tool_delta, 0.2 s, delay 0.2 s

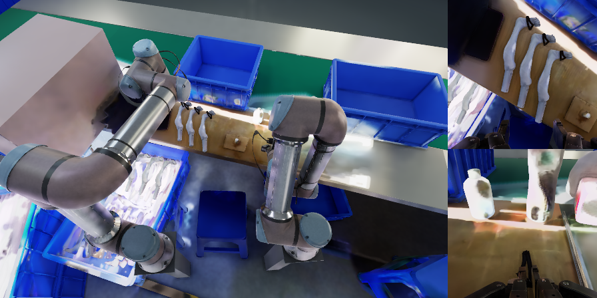R 251 1042 679, 13 62 77, 99 0 -16, 9. L -220 782 718, 16 99 5, 95 -17 27, 56. Camera 1066, -1 85 53, 100 1 0

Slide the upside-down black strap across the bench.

R499500501500500500540 L500500500500500500501
